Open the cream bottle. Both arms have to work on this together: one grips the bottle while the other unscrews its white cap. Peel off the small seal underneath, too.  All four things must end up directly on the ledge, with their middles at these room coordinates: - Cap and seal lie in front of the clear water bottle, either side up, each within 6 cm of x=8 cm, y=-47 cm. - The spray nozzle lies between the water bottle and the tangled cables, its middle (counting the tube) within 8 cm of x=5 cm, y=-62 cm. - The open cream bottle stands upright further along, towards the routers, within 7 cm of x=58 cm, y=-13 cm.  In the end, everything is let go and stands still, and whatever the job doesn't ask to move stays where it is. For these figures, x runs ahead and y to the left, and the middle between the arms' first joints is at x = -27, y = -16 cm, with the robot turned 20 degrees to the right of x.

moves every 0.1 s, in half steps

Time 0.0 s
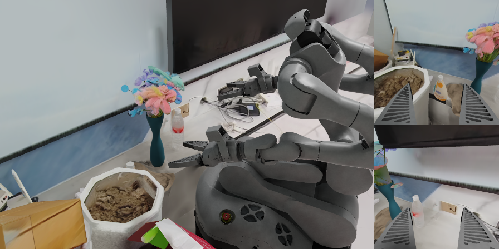C534 R546712639414536536539503592119e687661558 L496712520414536536538498593119e645662455

R500500500496500502460 L486516512499500498466
R500500500491498504460 L473534524498498494466
R500500500481498508460 L461546531498498494482
R500502500476498510480 L455546533498500494500
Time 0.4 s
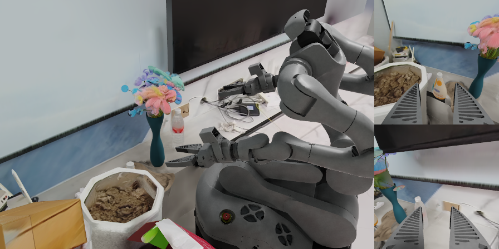C534 R546712639412536531538513592062e686662558 L491719525415540534537498593083e639672457

R500504500475498508489e502520521 L452548537498500494500
R500504500475498508500e508520529 L452546537496498495500
R499504498476496510500 L452546535496498495500
R498502496476496510500 L452546535498498494500
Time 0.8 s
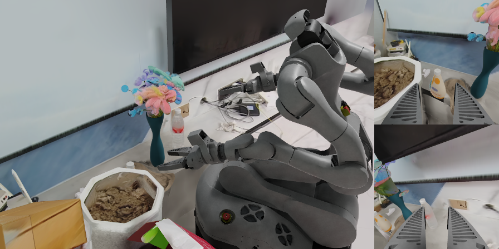C534 R546712639409534524535531588055e686667562 L483729532417545533536498593083e627688462

R497502499474498511500 L452546535498498494500
R497502499474498511500e503522529 L452548535498498494500
R500502500476498510500e508518536 L453546532498498494500
R500502500475496508500 L450548527496498495500
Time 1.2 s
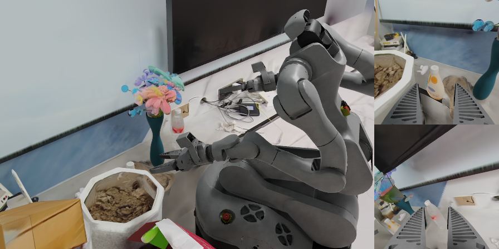C534 R546712639407531517531549581055e686670566 L474739539419549531535497594083e616698468

R499502498473496509500 L447548524
R497502497476496510500 L450544520498498496500
R497502499485496506500 L467526514
R499500498489498505500 L472520505
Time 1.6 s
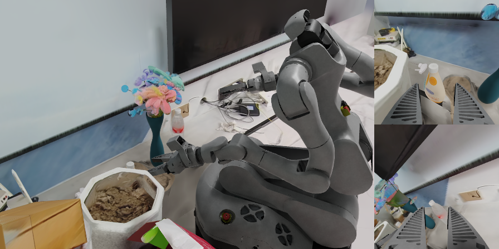C534 R546712639405528511527562574055e685674570 L467747543420551530534498594083e607703473

R498498496489498505500 L473524502
R499500498489498505500 L471522503
R499500498491498504500 L476516505
R499500498491498504500 L483514505
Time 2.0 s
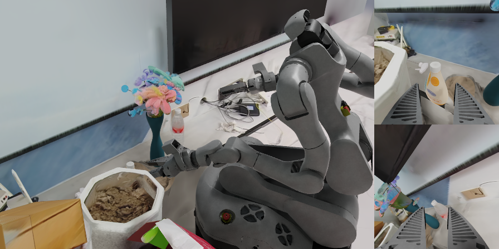C534 R546712639404526508524567570055e685676571 L462751543419551530534498594083e603705474

R500498500493498503500 L487510505
R500498500 L489508505
R497498499496498502500 L488506503
R499500498494498502500 L488508503
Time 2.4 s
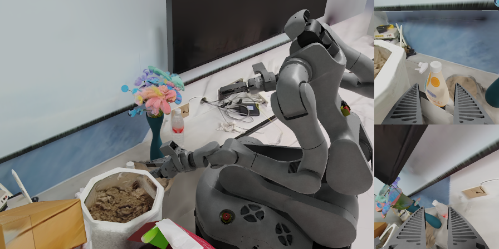C534 R546712639403525507523570568055e684677573 L460753543419551530533498594083e602705474

R499500498 L491508504
R499500498494500502500 L491506504
L493504503
R500500500481498508500 L496500502
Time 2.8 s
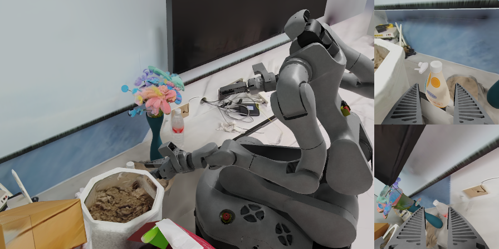C534 R545712639403524505521573565055e684677573 L459754543419551530533498594083e600706475

R499498498467496514500
R501502502478498509500
R499502503494498502500
hold
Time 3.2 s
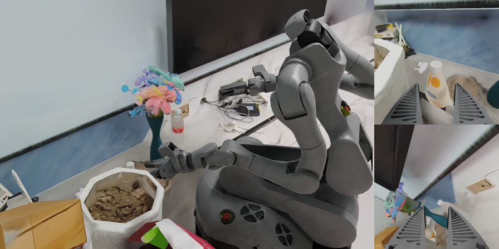C534 R545712639402520501517581556055e683680576 L459754543419551530534498594083e600706475

hold
hold
hold
hold
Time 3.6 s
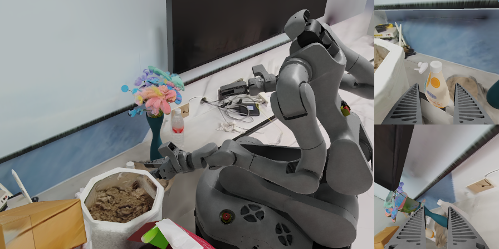C534 R545712639402520501517581556055e683680577 L459754543419551530534498594083e600706475

hold
hold
L476514510
L454528519
L443534523
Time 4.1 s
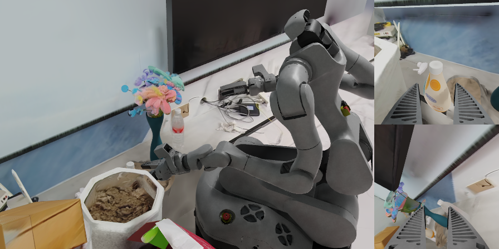C534 R545712639402520501517581556055e683680577 L453758546420551530534498594083e595707477

L441532524
L456522518
L470514512
L485508506500498500460
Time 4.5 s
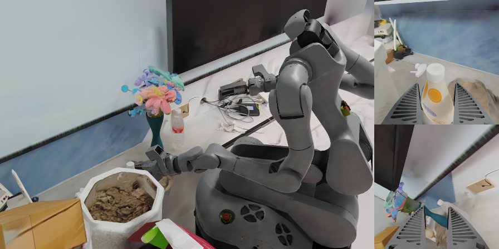C534 R545712639402520501517581556055e683680577 L446762549419551530534498594075e588709480

L494504502500498500460
L500500500500500500460
L500500500500500500460
L500500500500500500460
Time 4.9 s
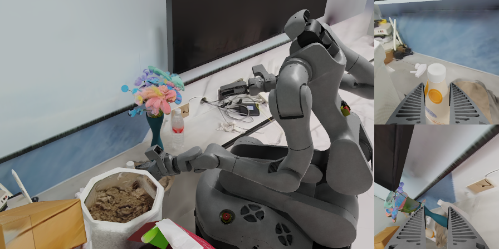C534 R545712639402520501517581556055e683680577 L445762549419551530533498594060e587709480

L500500500500500500460
L501488502
L501478502
L503444507
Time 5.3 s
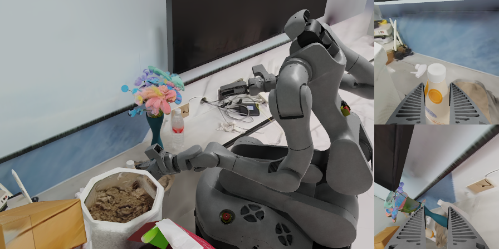C534 R545712639402520501517581556055e683680577 L446760549420552530533498594060e587709480

L505420513
L502440510
L498474501
L498494496
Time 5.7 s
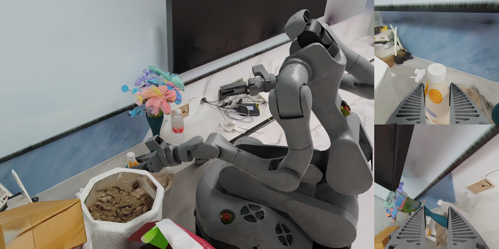C534 R545712639402520501517581556055e683680577 L446751550420551530534497594060e587709481

L497494499
L497496499
L497496499
hold
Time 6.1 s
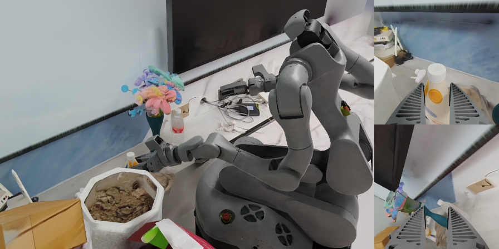C534 R545712639402520501517581556055e683680577 L446751550420551530533498594060e587709481

hold
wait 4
R492504486495500493500 L529492503500504500490
R485510474490500487500 L557486507500508500490
R480514467490500480500 L577490508497512499490
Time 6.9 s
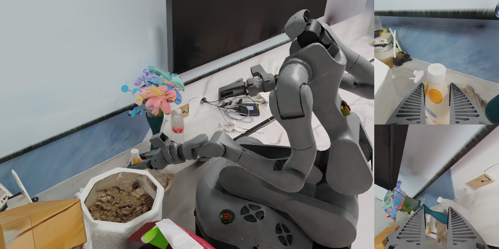C534 R544713636403526500522583552055e683680578 L452748552420550533536498593060e591708479

R478514466490500480500 L579494509497514499490
R481512469493498483500 L569494506497514499490
R480512467491498482500 L569498511496514500490
R475514460489498479500 L573496516494516502490
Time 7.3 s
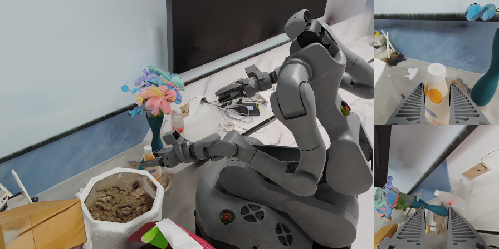C534 R540717630408538498533582546055e682683582 L466745554423551539545500589060e599705472

R480510467491498484500 L559500513496514502490
R478512466491498484500 L557500513494516502490
R474518459488498477500 L567500522491520504490
R479506474494498485500 L548502517494516500490
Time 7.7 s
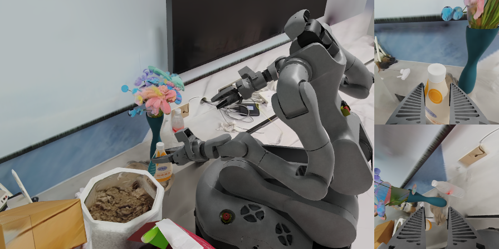C534 R536720622414550493544581540055e679687590 L477744558427551545555505584060e603702464

R478506477494500485500 L544506517492516501490
R475514465487500479500 L552508526487522505490
R468512459486500476500 L561514538484528509490
R467514462488500475500 L554516536482530509490
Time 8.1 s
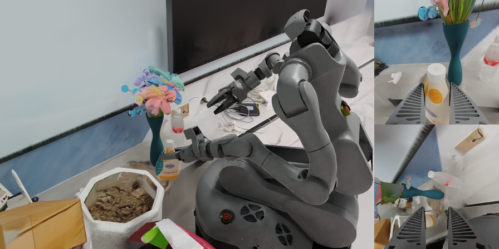C534 R532724614423562487556576533055e673692603 L486746563432552551566514574060e600699457

R467510462488500477500e458506630 L549520541480530510490
R466510464488500477500e468460688 L541522544479530511490
R473520461489498472500 L536524541479532511490
R475522465491498471500 L533526538477532512490
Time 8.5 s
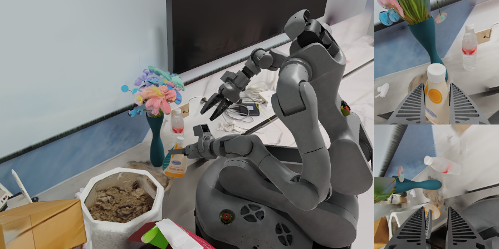C534 R526726604435572479568569524055e663687632 L495750573440555558579528555060e590698452

R473520470491498473500e394432653 L531528539477530512490
R469516476492500475500 L532526541477530512490
R461510479493500477500 L526522537477528514490
R456504483492502481500e382462570 L523520536479528513490
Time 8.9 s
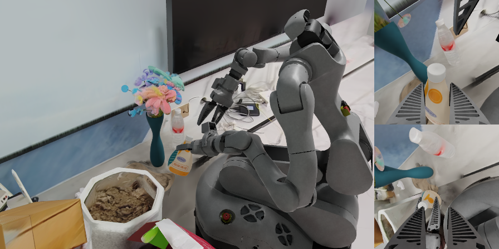C534 R523733593451582469581556520055e643679654 L504754582448559561585541532060e577698452

R459492506499502492500 L508512519486516508490
R461492510501502497500 L502506510491510506490
R478516489497502493500e454502508 L506504510491508506490
R479514485497502493500 L513506512493510503490
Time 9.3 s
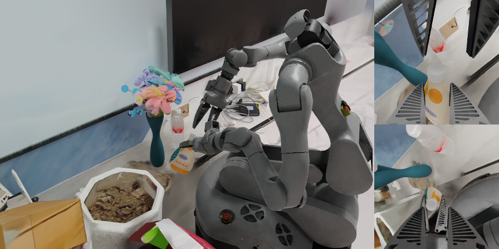C534 R519735592456584468584551519055e631677659 L506755585451561562586546522060e570698454

R478500498 L502502504494504502490
R484502498 L497496499
R493516494e491494506 L501496502
R494516496e490490508 L501494502
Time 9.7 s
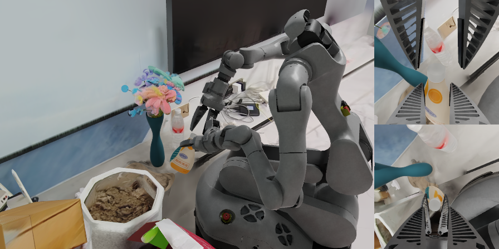C534 R516737590457584467584551518055e627677659 L507755586451562561586548520060e568699455

R489506505 L503496501
R494510500 L501496502500502500490
R495512498 L501498502
R492512497e491494506 L501496502
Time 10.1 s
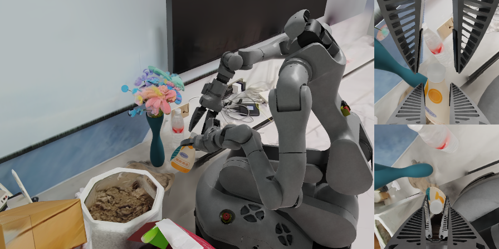C534 R515738589456584467584551518055e626677659 L507754587451562562586548520060e568699455

R493512499e490490508 L503496501
R491502506
R498502505
R503504501
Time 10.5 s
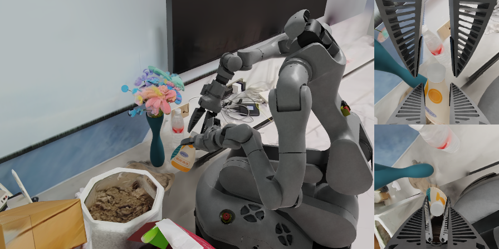C534 R514739589456584468584551518055e624676660 L507753587452562562586547520060e568699455

R503504501
R503504501
R502504499
R502504499
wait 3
R499504503497500499500
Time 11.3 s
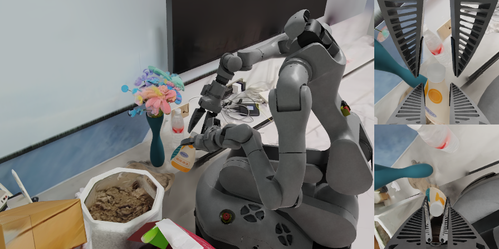C534 R514739589456584468584551518055e624676660 L507754587452562562586548520060e568699455

R495506504
R496502502
R497498499500498500460
R498498496500498500460e493492505
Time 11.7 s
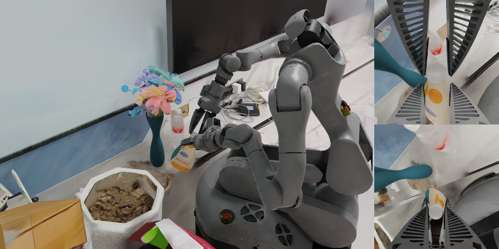C534 R513740590457584468585550517034e624676660 L507754587452562562586547519060e568699455

R499498498500498500463e496492506
R500496500500498500470
R502498499500498500470
R501498497500500500470
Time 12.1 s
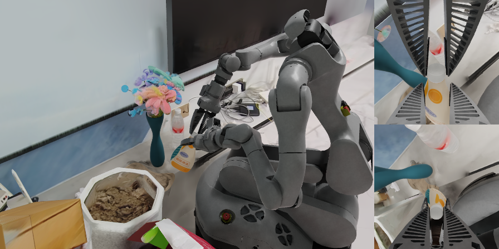C534 R513740590457584467585550518031e624675661 L508754587452562562586548519060e568699455

R501500497516466513490
R502500499535430527490
R503500501542414535490
R503500501542414535490
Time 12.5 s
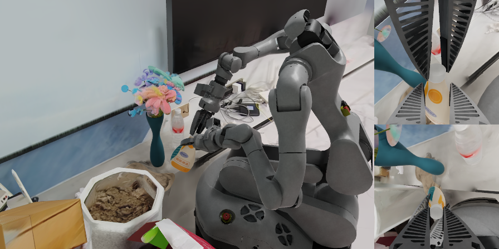C534 R513740590456583467556555563031e622671663 L507754587452562562586548519060e568699455

R503500501543414532490
R503500501543414532490
R503500501543416532490
R503502501543416532490
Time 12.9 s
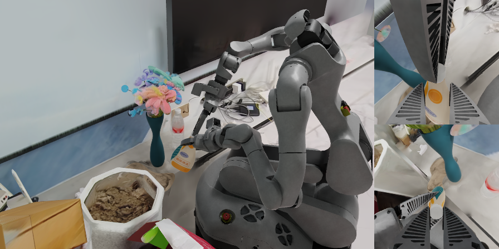C534 R513739589456583466495536593031e617669664 L508754587452562562586547519060e568699455

R503498503525450520490
R507494506509484505490
R504496505
R503498503
